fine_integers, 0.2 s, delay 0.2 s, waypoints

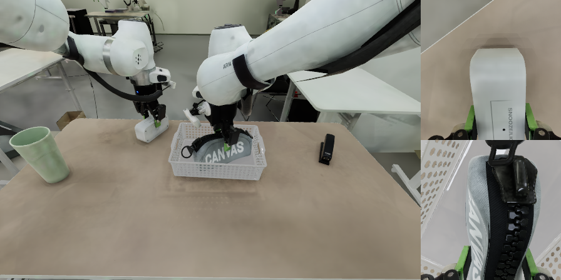R 532 -38 66, 1 0 -100, 88 47 0, 57. L 666 229 53, 0 0 -100, -49 -87 0, 48. Camera 26 8 485, 78 -1 -63, 0 -100 2
53245,-3780,6615,16150,26870,-15,5672,66631,22886,5257,-30366,7953,32,4792

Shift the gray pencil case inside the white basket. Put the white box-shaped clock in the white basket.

54899,-3903,6723,19716,24419,1,1695,66645,22902,5337,-30355,7972,45,795
